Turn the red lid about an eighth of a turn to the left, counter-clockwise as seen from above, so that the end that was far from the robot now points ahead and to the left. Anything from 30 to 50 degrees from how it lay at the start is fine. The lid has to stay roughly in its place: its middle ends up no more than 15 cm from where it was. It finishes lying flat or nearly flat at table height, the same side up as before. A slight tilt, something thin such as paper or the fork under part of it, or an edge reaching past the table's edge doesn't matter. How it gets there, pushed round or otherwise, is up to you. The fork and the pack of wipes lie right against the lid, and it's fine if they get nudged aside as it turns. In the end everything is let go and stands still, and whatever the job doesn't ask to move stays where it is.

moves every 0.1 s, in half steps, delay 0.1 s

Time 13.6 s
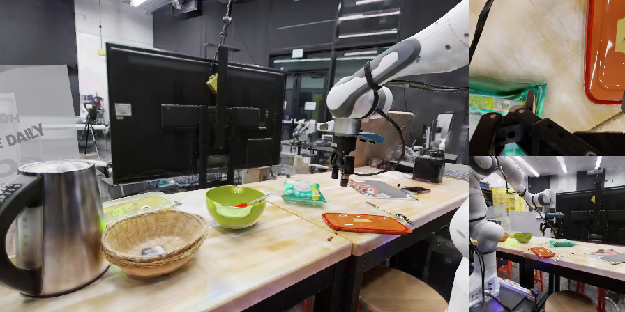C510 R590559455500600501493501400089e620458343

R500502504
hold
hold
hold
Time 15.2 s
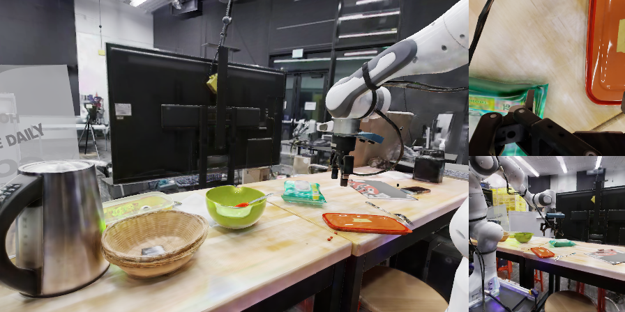C510 R591559456500600500493500400089e619458344

done
